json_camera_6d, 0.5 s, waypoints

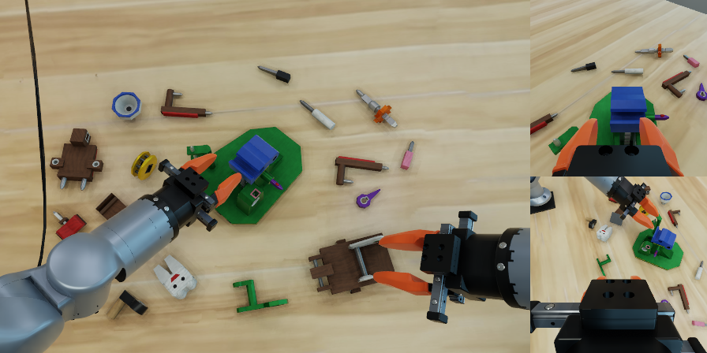R 126 87 484, -64 9 76, 25 -91 32, 29. L -59 -10 655, 55 -48 68, 76 62 -19, 38. Camera 756, 0 -30 -95
{"right": {"position": [0.126, 0.087, 0.484], "rotation": [-0.727, -0.397, -0.561, 0.252, -0.914, 0.319], "gripper": 0.029}, "left": {"position": [-0.059, -0.010, 0.655], "rotation": [0.332, -0.625, -0.707, 0.763, 0.619, -0.188], "gripper": 0.038}}

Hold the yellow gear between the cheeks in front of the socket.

{"right": {"position": [0.152, 0.035, 0.551], "rotation": [-0.743, -0.512, -0.432, 0.444, -0.859, 0.254], "gripper": 0.028}, "left": {"position": [-0.140, -0.012, 0.629], "rotation": [0.373, -0.689, -0.622, 0.799, 0.579, -0.161], "gripper": 0.038}}
